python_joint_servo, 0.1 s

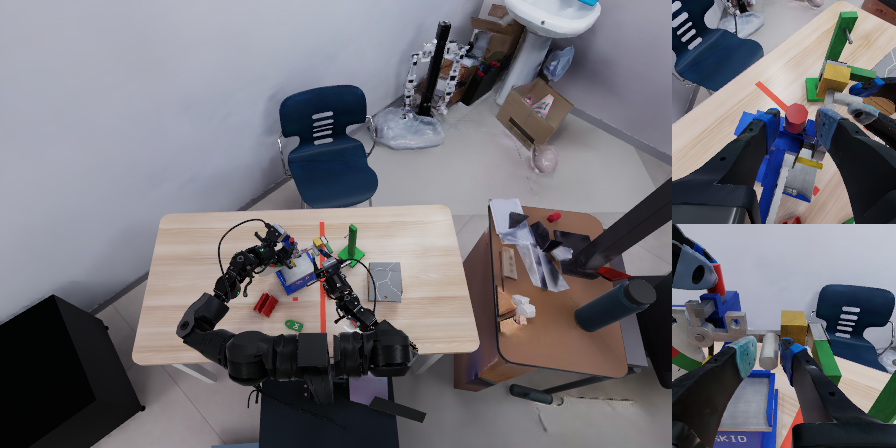R joints 12 18 -46 86 22 -13 11, 372 15 236, 88 48 2, 48 -88 1, 17. L joints -41 -51 46 94 -62 -15 33, 392 91 277, 60 -62 -50, -72 -69 -1, 28. Camera -178 -35 1368, 50 -1 -87, -3 -100 0
right.servo_j([0.212, 0.319, -0.800, 1.497, 0.378, -0.229, 0.186])
right.gripper.move(0.017)
left.servo_j([-0.718, -0.899, 0.808, 1.649, -1.076, -0.262, 0.574])
left.gripper.move(0.028)

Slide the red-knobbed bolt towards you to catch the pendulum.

right.servo_j([0.208, 0.319, -0.799, 1.486, 0.383, -0.223, 0.175])
right.gripper.move(0.026)
